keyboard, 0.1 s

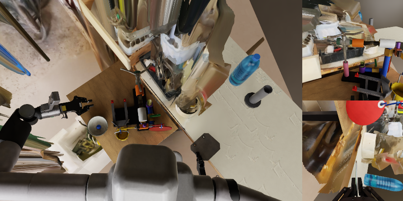R 244 1195 97, -10 29 95, -3 -96 29, 4. L -269 1082 321, 89 35 29, 31 0 -95, 17. Camera 1223, 1 95 30, 100 -1 0

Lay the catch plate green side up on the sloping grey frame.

R> r3 s1 x4
